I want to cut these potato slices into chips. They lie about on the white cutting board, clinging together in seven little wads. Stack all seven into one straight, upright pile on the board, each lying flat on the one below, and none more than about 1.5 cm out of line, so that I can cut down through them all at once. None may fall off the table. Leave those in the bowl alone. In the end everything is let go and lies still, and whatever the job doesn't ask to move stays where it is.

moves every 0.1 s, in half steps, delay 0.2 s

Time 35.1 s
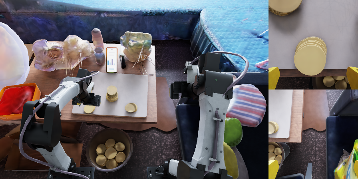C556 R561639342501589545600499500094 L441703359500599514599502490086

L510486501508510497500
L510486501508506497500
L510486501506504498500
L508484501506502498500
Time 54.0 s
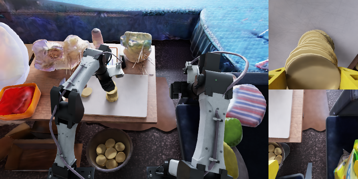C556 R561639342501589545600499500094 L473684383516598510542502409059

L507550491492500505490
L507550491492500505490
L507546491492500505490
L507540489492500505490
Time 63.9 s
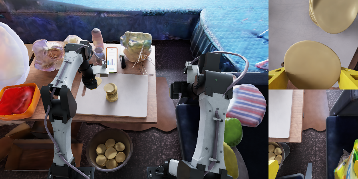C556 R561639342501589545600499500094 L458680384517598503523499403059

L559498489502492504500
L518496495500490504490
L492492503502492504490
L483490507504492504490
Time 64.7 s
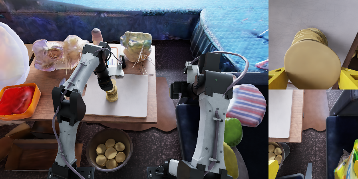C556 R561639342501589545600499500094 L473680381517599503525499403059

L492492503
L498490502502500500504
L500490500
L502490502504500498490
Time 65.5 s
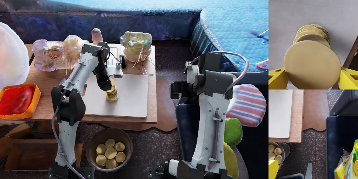C556 R561639342501589545600499500094 L471680381515599504526500403059

L502494498
L502496498500500500490
hold
hold
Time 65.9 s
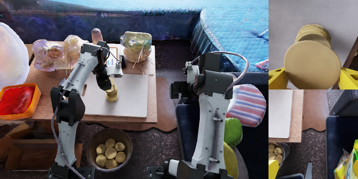C556 R561639342501589545600499500094 L471679381516599505526501403059

L502502498498500500504
L508514499
L512524501500500498490
L514530503
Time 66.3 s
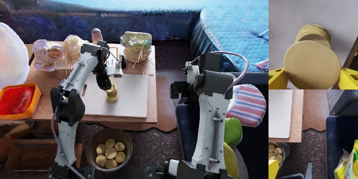C556 R561639342501589545600499500094 L471679382516599505526501403059

L514526497
L516518499498500500504
L516518497
L518518499500502498490
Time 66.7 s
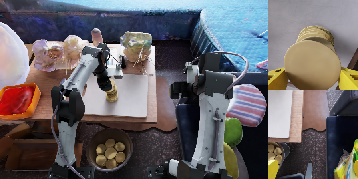C556 R561639342501589545600499500094 L471683382516599505527501404059

L520522496
L520518494
L518510495498502500504
L516506495
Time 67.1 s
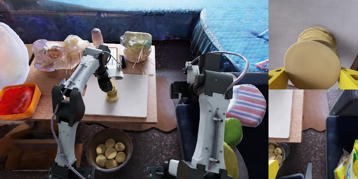C556 R561639342501589545600499500094 L472686383516599506527501404059

L514506495498502500490
L514506497
L514506497
L512506497498502500504
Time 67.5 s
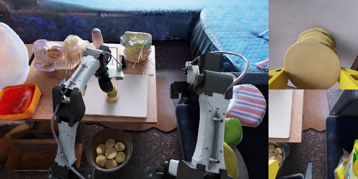C556 R561639342501589545600499500094 L472686383516599506527501404059

L506506500
L502504500500500500490
L500504502
L500504500
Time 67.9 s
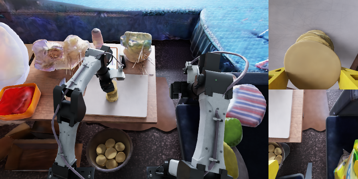C556 R561639342501589545600499500094 L474686382516599506526501403059

L500504500500500500504
L500504500
L500504500500500500490
L500504500
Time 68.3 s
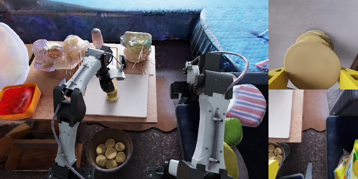C556 R561639342501589545600499500094 L474686382516599506526501404059

L500504498
L500504498498500500504
hold
L500502500498500500490
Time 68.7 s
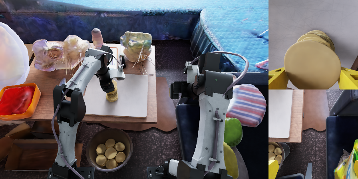C556 R561639342501589545600499500094 L474686383516599506526501404059

hold
L500502500498500500528
L500500500500500500528
L498466502502500498517
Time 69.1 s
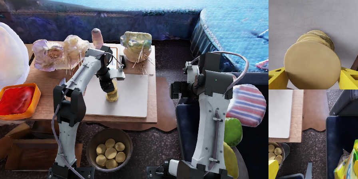C556 R561639342501589545600499500094 L474686383516599506526501404070

L496434502504500498500
L494396498514500495500
L489384493521500492500
L484422475510500497500
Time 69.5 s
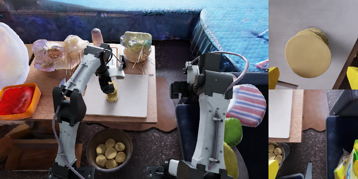C556 R561639342501589545600499500094 L474680381516599505526501404087

L482440469506500498500
L487456481508502497500
L491472487506502500500
L491480493
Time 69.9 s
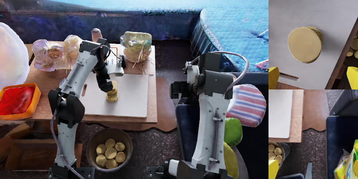C556 R561639342501589545600499500094 L473671378517598506526502404087

L492484495
L490482495
L490482495
L492484497
L492486497
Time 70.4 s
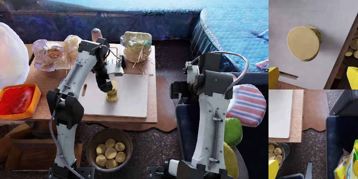C556 R561639342501589545600499500094 L473670377517598507526502403087

L494494498
L494500500
L494504502
L494504502
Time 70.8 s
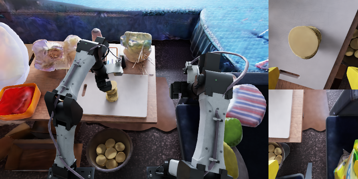C556 R561639342501589545600499500094 L472668376518598509525504403087

L496504502
hold
hold
hold
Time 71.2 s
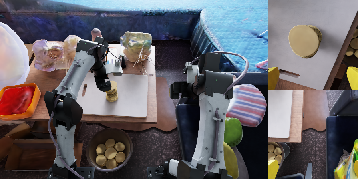C556 R561639342501589545600499500094 L472668376517598509525504403087

hold
hold
hold
hold
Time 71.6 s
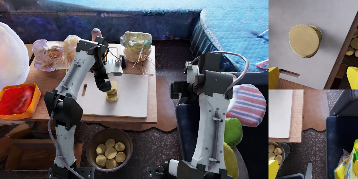C556 R561639342501589545600499500094 L472668376517598509525504403087

hold
hold
hold
hold
